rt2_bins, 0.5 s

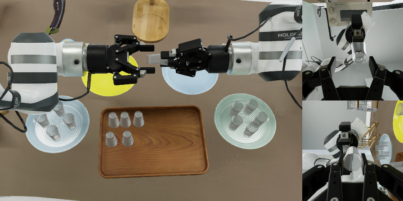R 475 -18 194, -8 100 0, 0 0 -100, 33. L 461 15 211, 9 -100 0, 100 9 3, 67. Camera -16 3 850, 49 1 -87, 6 -100 2

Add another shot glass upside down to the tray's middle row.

0 128 128 128 128 128 128 254 128 128 128 129 128 128 59
